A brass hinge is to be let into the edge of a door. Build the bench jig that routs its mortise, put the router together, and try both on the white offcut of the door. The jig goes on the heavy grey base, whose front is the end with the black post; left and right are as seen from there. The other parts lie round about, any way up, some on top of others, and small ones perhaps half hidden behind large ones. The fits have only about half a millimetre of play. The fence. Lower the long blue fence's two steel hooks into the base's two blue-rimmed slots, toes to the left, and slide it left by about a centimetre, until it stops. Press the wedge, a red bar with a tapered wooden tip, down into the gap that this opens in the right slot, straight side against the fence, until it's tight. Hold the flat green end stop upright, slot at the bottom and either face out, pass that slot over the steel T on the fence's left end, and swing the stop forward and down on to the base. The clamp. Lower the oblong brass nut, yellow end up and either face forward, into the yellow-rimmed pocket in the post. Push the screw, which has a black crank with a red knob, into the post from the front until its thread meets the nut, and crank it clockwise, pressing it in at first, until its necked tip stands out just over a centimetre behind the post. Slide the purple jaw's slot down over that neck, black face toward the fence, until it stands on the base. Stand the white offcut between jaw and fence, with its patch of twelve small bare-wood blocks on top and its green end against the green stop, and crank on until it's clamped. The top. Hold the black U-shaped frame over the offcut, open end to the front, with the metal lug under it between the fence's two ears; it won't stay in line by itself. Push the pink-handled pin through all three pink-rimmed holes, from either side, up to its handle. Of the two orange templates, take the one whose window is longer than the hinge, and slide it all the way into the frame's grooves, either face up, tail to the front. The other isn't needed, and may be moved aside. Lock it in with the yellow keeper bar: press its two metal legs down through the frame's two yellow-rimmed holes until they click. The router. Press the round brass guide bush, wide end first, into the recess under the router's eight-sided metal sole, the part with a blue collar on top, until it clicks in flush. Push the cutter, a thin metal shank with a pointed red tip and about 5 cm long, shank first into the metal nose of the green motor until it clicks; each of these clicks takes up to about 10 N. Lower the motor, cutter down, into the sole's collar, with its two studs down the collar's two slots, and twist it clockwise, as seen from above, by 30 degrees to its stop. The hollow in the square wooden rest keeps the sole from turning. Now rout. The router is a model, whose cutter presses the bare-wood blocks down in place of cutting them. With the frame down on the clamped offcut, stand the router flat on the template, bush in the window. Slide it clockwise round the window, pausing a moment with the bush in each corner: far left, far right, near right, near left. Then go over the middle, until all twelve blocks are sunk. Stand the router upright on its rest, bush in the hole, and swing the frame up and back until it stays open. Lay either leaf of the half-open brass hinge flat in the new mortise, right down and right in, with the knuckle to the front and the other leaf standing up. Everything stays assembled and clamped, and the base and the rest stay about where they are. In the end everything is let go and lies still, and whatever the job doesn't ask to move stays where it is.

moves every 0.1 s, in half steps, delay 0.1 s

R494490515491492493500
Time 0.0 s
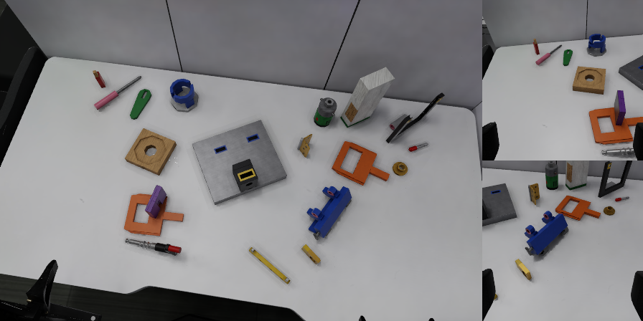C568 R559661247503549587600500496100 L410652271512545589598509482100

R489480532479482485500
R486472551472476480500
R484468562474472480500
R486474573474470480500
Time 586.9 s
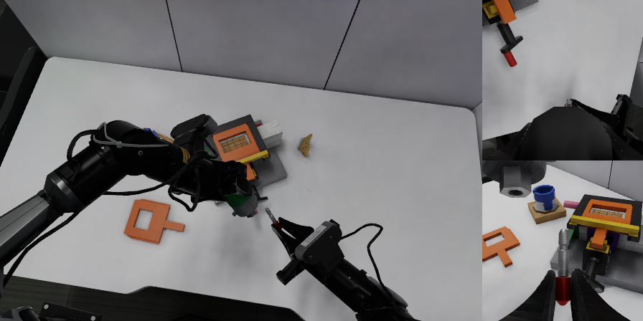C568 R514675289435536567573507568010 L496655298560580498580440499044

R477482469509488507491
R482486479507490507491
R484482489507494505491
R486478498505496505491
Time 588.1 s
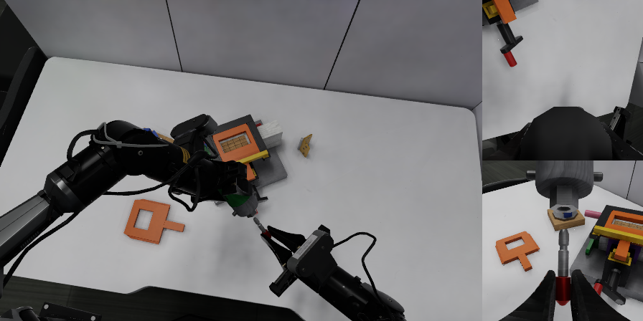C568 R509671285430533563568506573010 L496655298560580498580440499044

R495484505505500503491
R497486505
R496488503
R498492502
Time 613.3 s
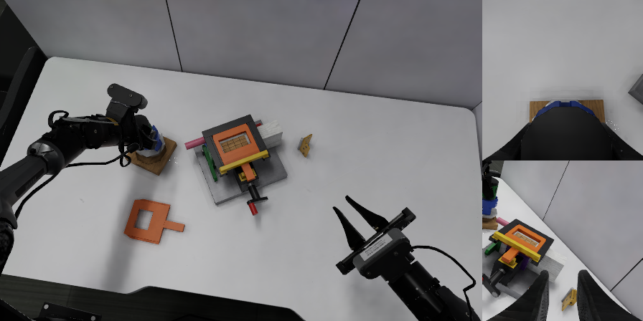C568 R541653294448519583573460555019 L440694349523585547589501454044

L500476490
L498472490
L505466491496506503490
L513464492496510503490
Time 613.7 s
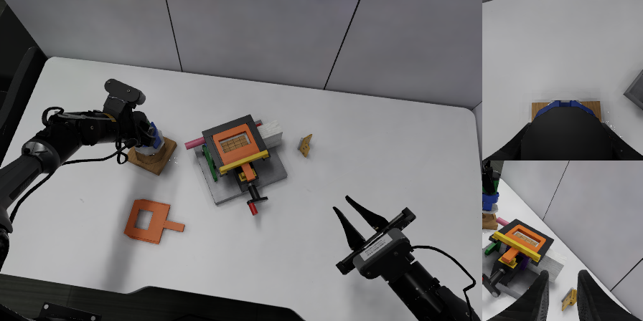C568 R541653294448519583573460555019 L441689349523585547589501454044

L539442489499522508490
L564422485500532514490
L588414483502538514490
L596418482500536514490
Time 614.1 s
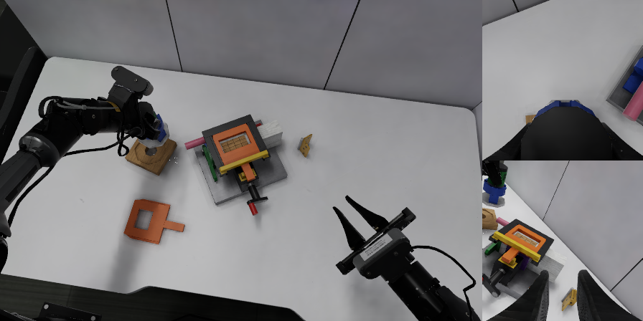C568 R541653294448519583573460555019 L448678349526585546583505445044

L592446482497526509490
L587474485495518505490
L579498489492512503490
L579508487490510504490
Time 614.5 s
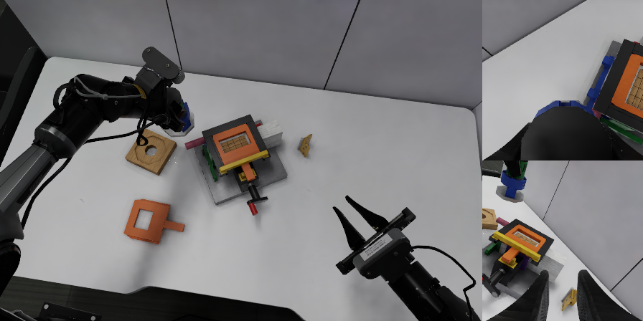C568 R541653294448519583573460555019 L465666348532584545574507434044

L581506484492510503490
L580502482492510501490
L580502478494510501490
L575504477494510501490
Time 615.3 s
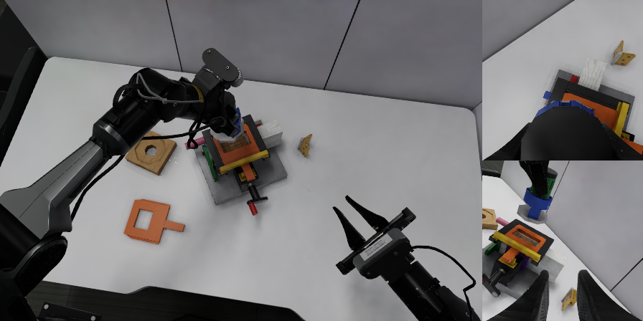C568 R541653294448519583573460555019 L490663344539584539568502427044

L504534487497504505490
L495534493
L493528495
L491524497
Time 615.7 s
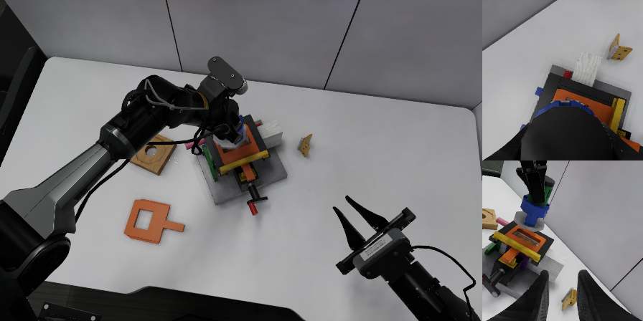C568 R541653294448519583573460555019 L491668342538585537567501426044

L488520500
L486514500
L486512500
L488508500
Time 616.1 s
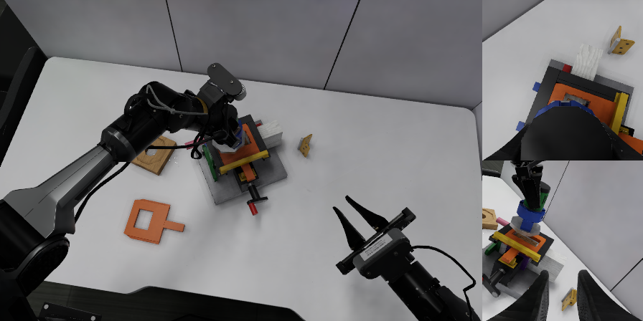C568 R541653294448519583573460555019 L490671341538585536567501426044

L492506499
L494502499
L496500499
L496500499
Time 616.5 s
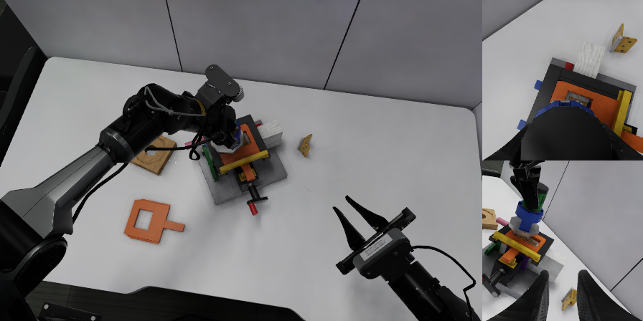C568 R541653294448519583573460555019 L490672341538585536567501426044

L496500501
L496500501
hold
hold
hold
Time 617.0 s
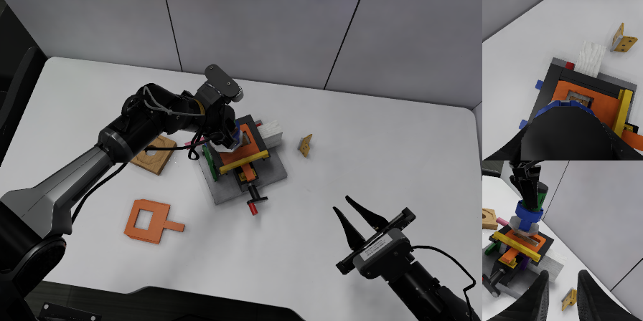C568 R541653294448519583573460555019 L489672341538585536566502425044

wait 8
L500506498498498500490
L502512498496498503490
L502516498
L500520500
L500524500
L500528500
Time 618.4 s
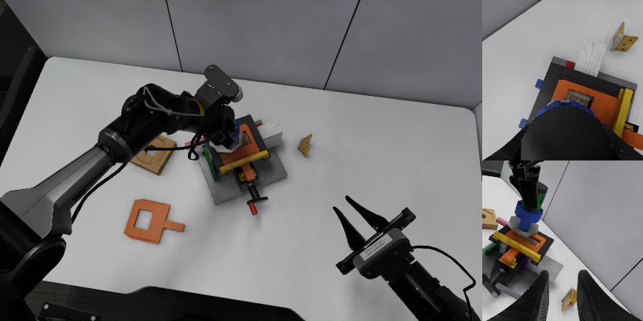C568 R541653294448519583573460555019 L489672341538585536567502426044

L500528502
L503528504
L503524504
L502522502
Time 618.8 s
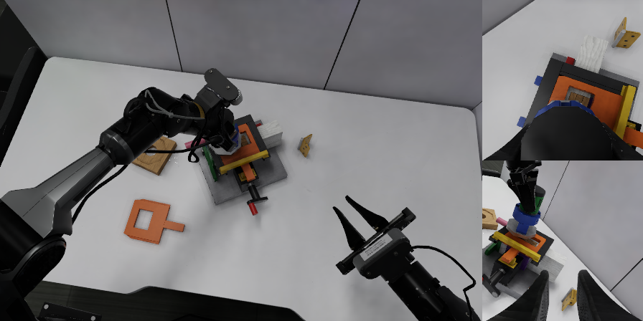C568 R541653294448519583573460555019 L489674341538586536567502426044

L500522502
L500520502
L502518502
L502516502
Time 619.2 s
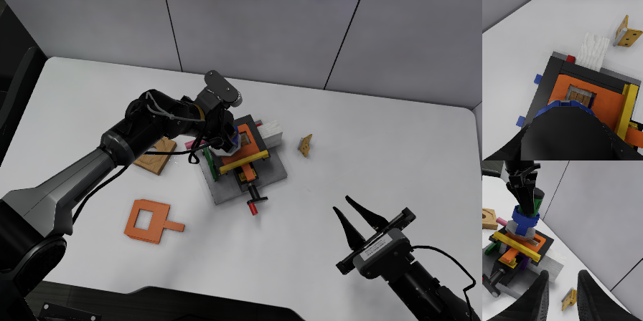C568 R541653294448519583573460555019 L489676341537586536567502426044

L502514502
L502514502
L502514502
L502512502
L502508500
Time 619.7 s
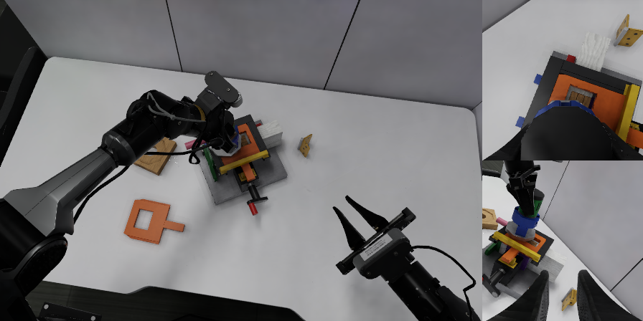C568 R541653294448519583573460555019 L489676341537586536567502426044

L500506500
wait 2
L494504501498502502490
L488504502
L486504502
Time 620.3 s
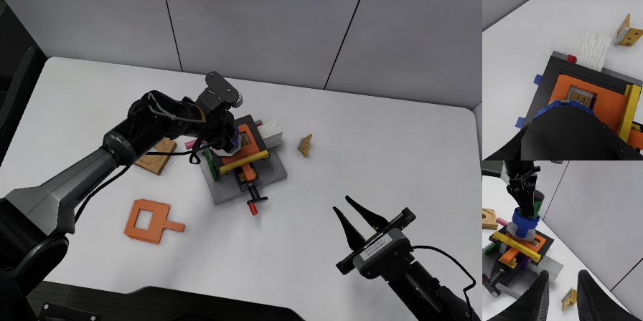C568 R541653294448519583573460555019 L489677341537586536567502426044

L488506502
L490506500
L491506497
L491506497
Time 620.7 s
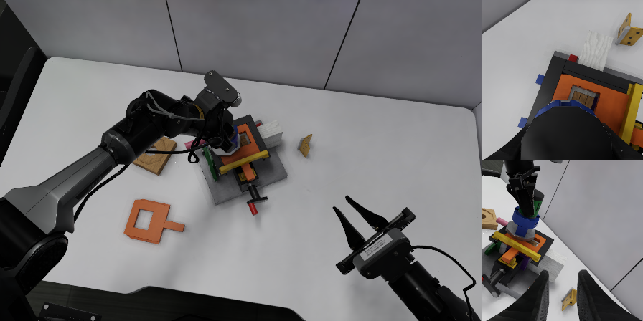C568 R541653294448519583573460555019 L488677342537586536566502425044

L491506497
L491504497
L492504499
L494504499
L493504497
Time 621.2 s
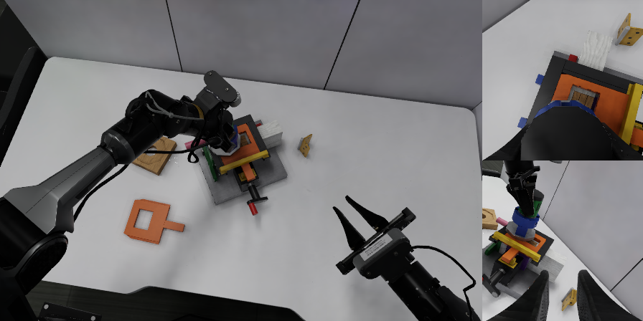C568 R541653294448519583573460555019 L488677342538586535566502425044

L494504499
L494504499
L496504499
L496504499
L496504499
L496502499
L498502498
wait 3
L504500497
L510498496
L512498500
L517496503
L523498506500500498490
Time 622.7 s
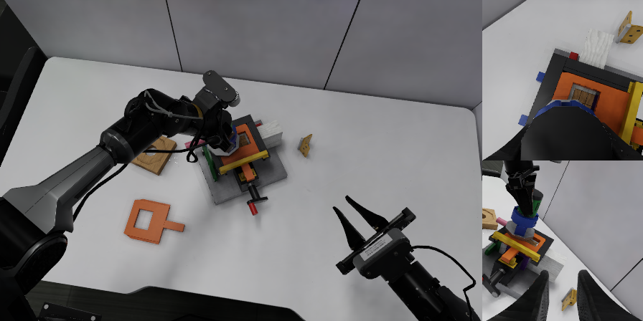C568 R541653294448519583573460555019 L488677342537586535567501425044

L527496506501500496490
L532496507
L534496510503500495490
L534496508503502495490
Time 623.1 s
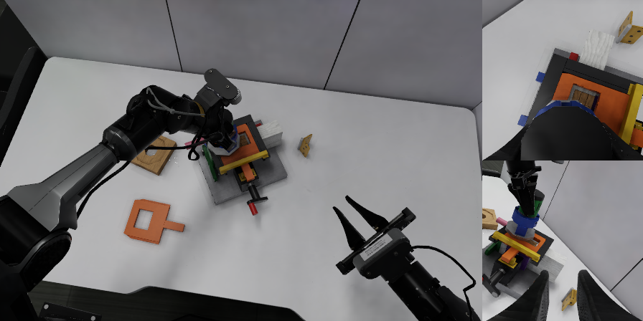C568 R541653294448519583573460555019 L488677342536587533567500426044

L534498510505502495490
L537496512505502495490
L536496510505502495490
L538498512505502495490
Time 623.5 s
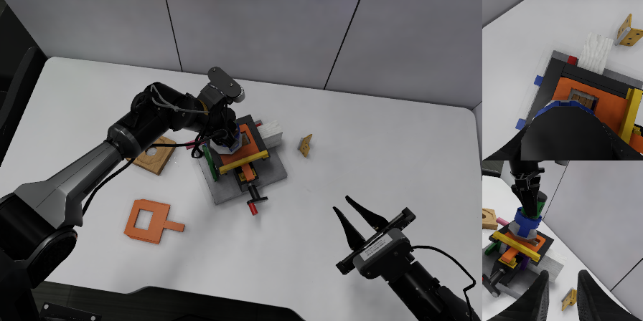C568 R541653294448519583573460555019 L490677343536587533567500426044

L540498511507502495490
L538498512507502493490
L538498512507502495490
L541498513507502495490
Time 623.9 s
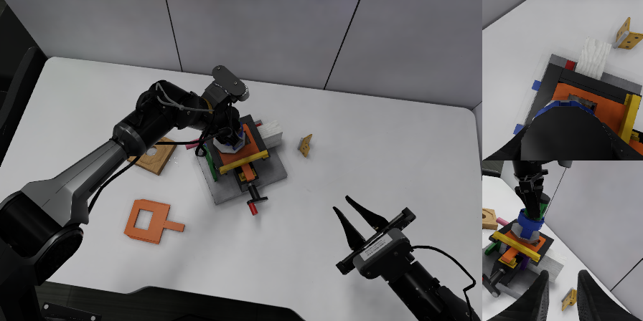C568 R541653294448519583573460555019 L492677344536587533567500426044

L538498512505500495490
L536496510505500495490
L538498512505502495490
L538498512507502493490
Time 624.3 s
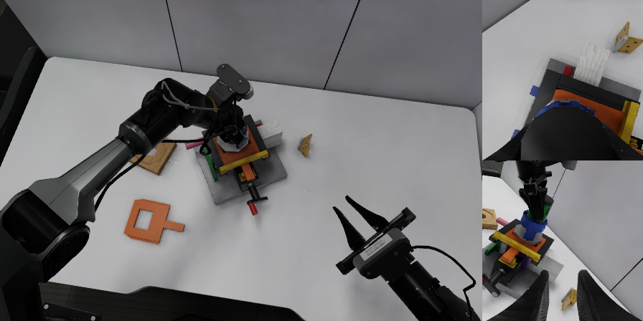C568 R541653294448519583573460555019 L493677345536588533567500426044

L539498514507502495490
L539498514506502497490
L535496512506502497490
L526498510506502497490
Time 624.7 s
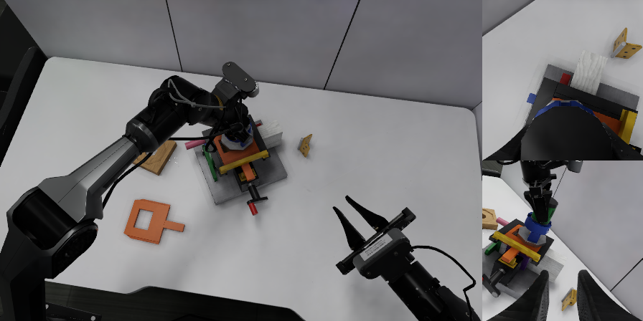C568 R541653294448519583573460555019 L496677346536588533567500426044

L524498508505500495490
L524498508507500495490
L524498508507500495490
L524498508507502495490
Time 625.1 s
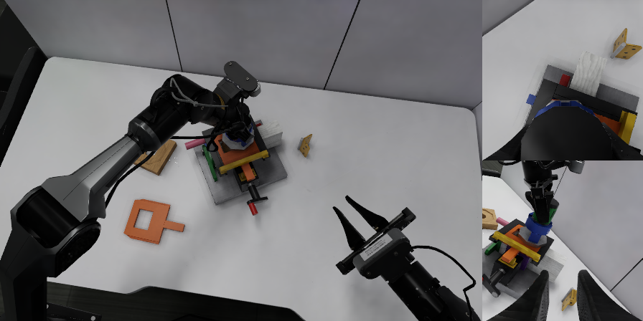C568 R541653294448519583573460555019 L496677346535588532567500426044

L522498509505502495490
L517498507505502495490
L511498504
L502498502
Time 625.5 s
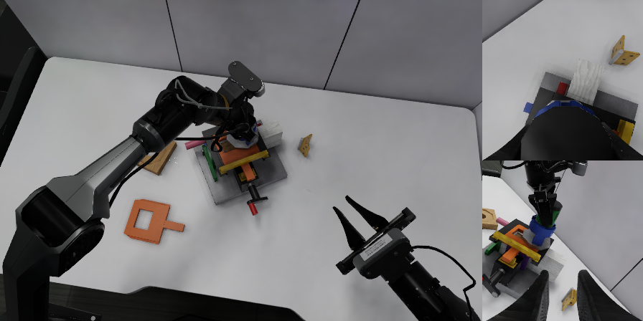C568 R541653294448519583573460555019 L499677347537586534567501426044

hold
hold
L497496496
L496496490
L498496486
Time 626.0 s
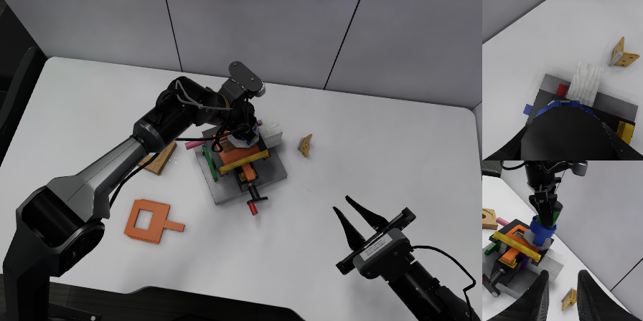C568 R541653294448519583573460555019 L499677347537586535567501426044

L501498482
L501498484
L505496479
L506498475
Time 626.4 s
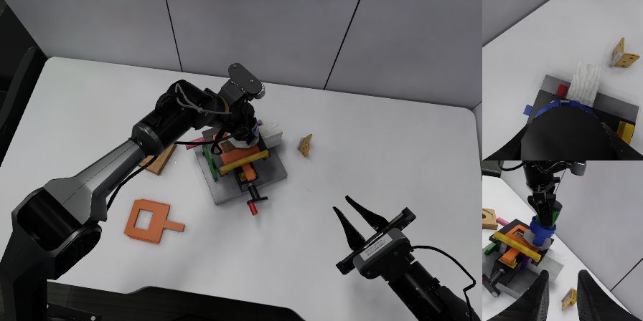C568 R541653294448519583573460555019 L499677346538585536567502426044

L506498475
L509498472
L513498471494500501490
L513498471492500501490
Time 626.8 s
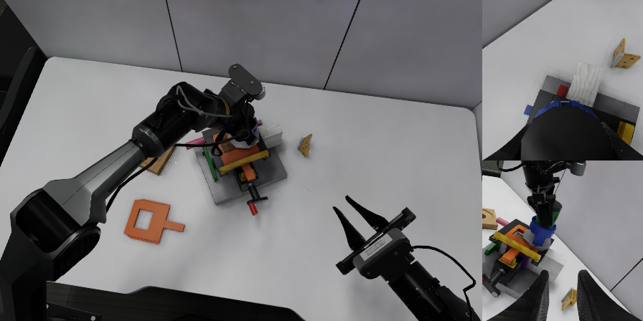C568 R541653294448519583573460555019 L499677346537585537567503426044

L513498471492502499490
L513496471492502499490
L513496471492502499490
L513496471492502499490
L513498471492502499490
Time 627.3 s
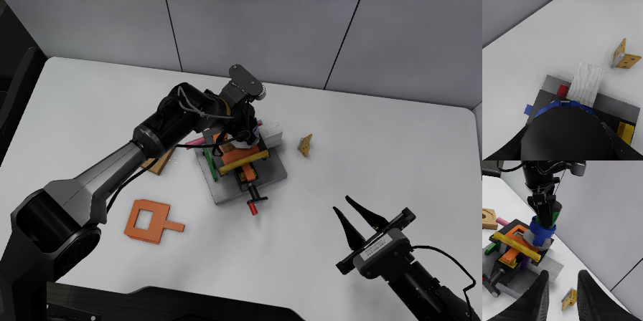C568 R541653294448519583573460555019 L499677346537585538568503426044

L512498476494502499490
L509498480
L508498485
L504498489
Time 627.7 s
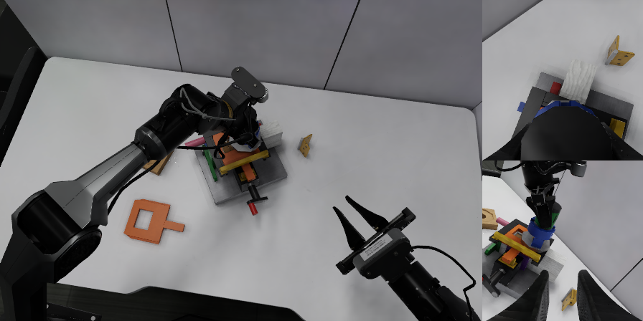C568 R541653294448519583573460555019 L500677344537586536567502426044

L503498493
hold
hold
hold
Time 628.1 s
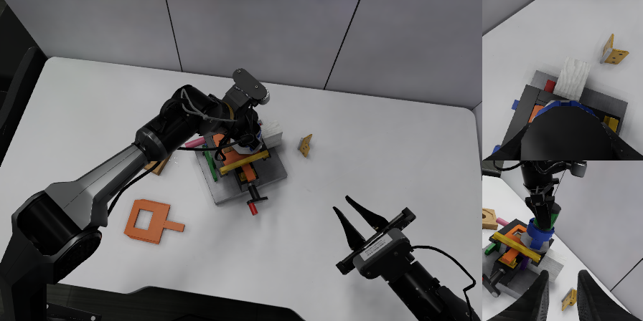C568 R541653294448519583573460555019 L501677343537586535567501426044

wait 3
L495498505
L489496510
L489496510
L483498507
L479500506
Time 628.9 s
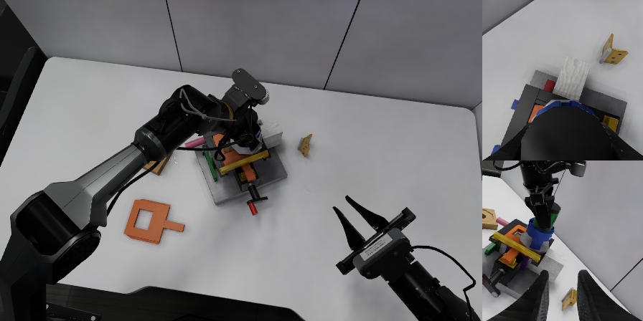C568 R541653294448519583573460555019 L501677342538586534567500426044

L479500508
L475500506501500506490
L470500503499500508490
L466500502499500508490
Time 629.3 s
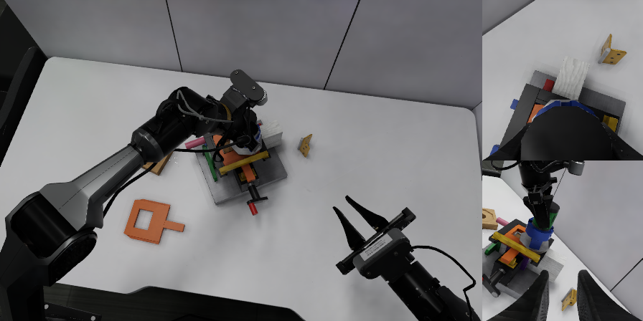C568 R541653294448519583573460555019 L500677342539585535567500426044

L464500500501500508490
L468500501501500506490
L468500501
L466500502501500506490
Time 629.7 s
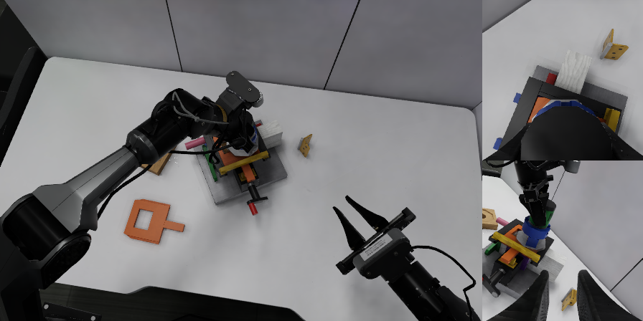C568 R541653294448519583573460555019 L498677341538586535567500426044

L468500503499500506490
L468500503
L468500501
L468500503
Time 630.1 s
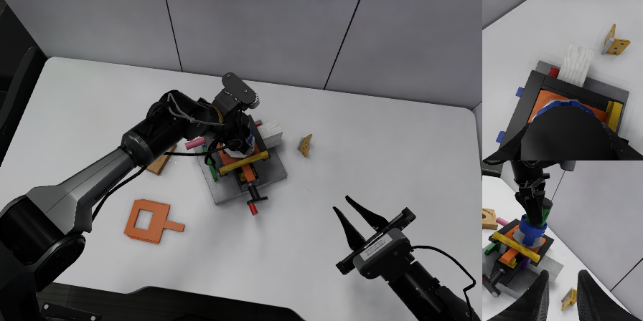C568 R541653294448519583573460555019 L496677340538586534567501426044

L468500503
L466500502
L468500503
L468500503
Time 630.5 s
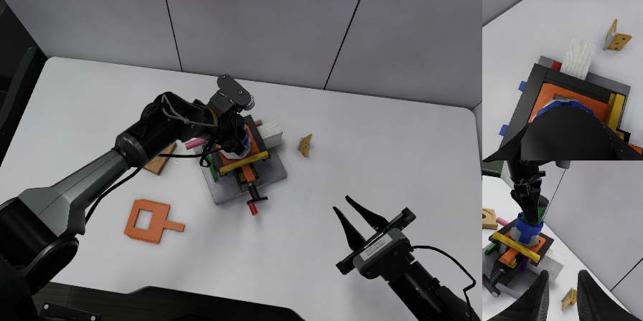C568 R541653294448519583573460555019 L494677339538586534567500426044

L468500501
L470500503
L472500501
L473500496502498502490
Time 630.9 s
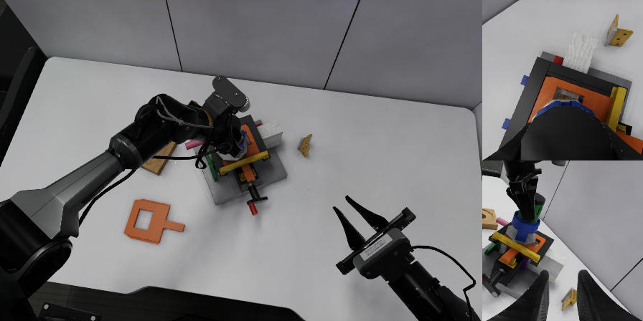C568 R541653294448519583573460555019 L492677339538586534567501425044

L473500496
L475502498
L480502499497500505490
L482504501497500505490
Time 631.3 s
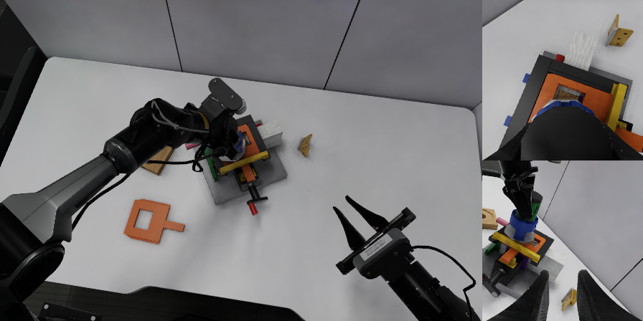C568 R541653294448519583573460555019 L491677338539585536567501426044

L482504501497500505490
L482504501497500505490
L484502501
L486502502
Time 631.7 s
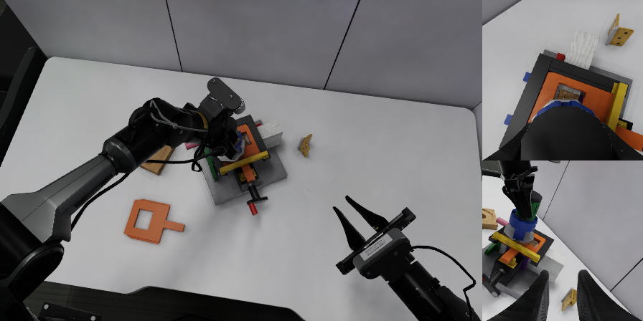C568 R541653294448519583573460555019 L490677338538585535567500426044

L490500502
L494500503
L496500503
L496500503
L497500505
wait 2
L503500506
L508502509504502501490
L508500511
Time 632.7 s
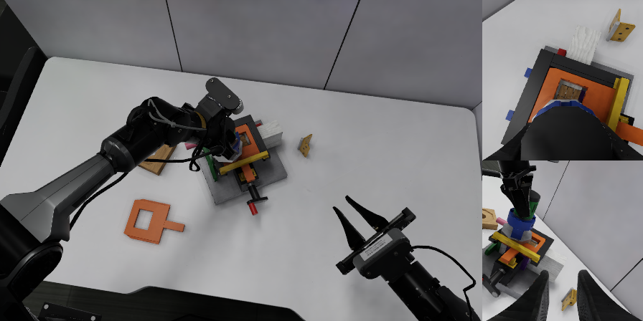C568 R541653294448519583573460555019 L489677337538586534567500426044

L512502510
L518500513
L520500513
L525500514
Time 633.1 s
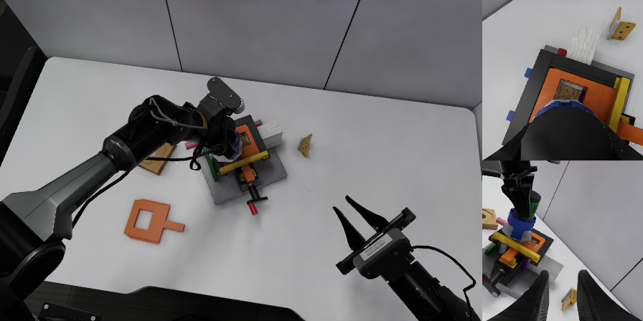C568 R541653294448519583573460555019 L490677338537587534566501425044

L527500516
L529500515503498495490
L529500515503498495490
L529500515503498495490
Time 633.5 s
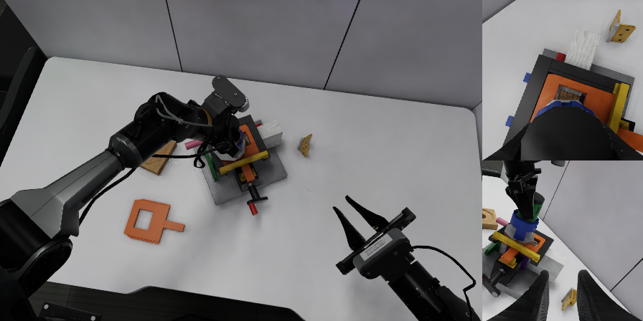C568 R541653294448519583573460555019 L491677339536587534566502425044

L529500513
L529500513
L531498515
L531500515
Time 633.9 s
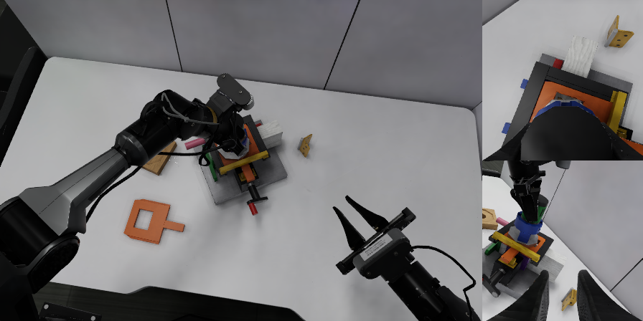C568 R541653294448519583573460555019 L494677340536587534566501425044

L529500515
L529500515505500495490
L529498513505500495490
L524500512504500497490
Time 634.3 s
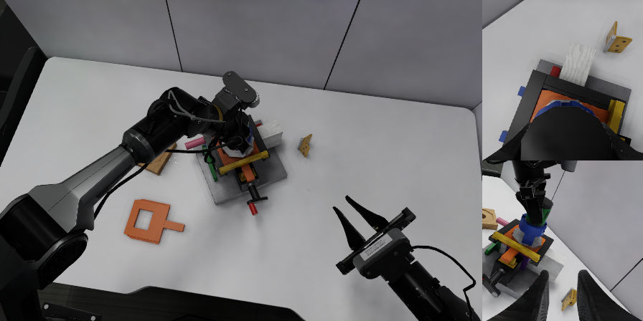C568 R541653294448519583573460555019 L496677341537587534566501425044

L520500511502498500490
L516500510
L513500508
L513502508
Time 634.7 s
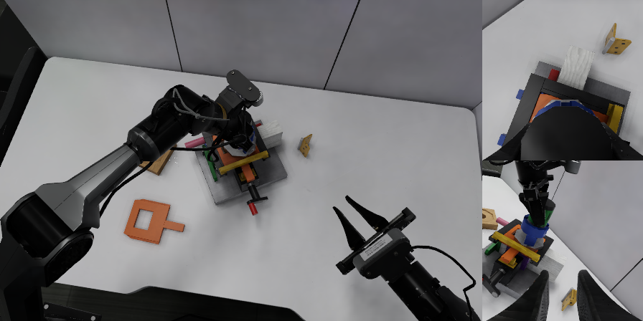C568 R541653294448519583573460555019 L497677341536587533566501425044

L513502508
L512500508
L509500507
L507500505
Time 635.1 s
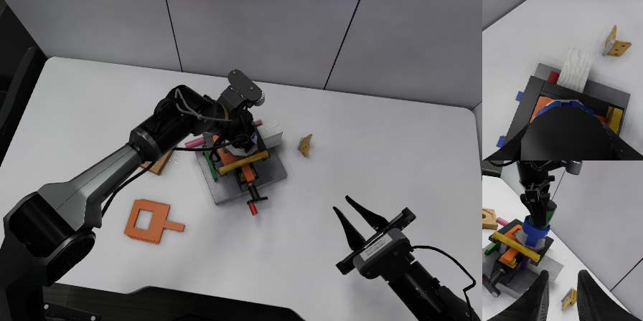C568 R541653294448519583573460555019 L498677342536587534567502425044

L505500503
hold
hold
hold
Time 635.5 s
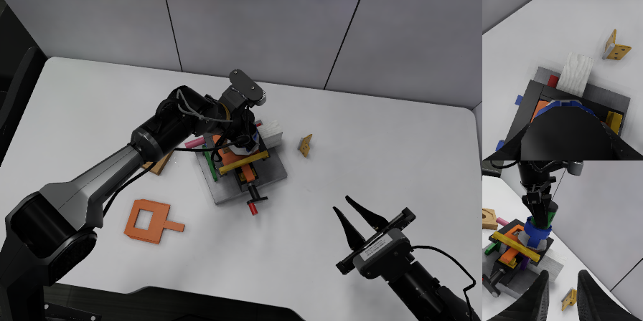C568 R541653294448519583573460555019 L499677342536586535567502425044

hold
L497500507
L496500513502500498490
L495498517
L494498513
L489498506
L482498501
